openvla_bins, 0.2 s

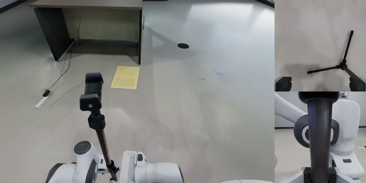R -102 361 635, -95 17 26, 8 -69 72, 19. L -230 440 807, -1 74 67, 100 -1 2, 78. Camera 1190, 0 -72 -69

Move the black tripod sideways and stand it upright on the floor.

128 125 124 128 128 128 47 128 128 128 128 128 128 255
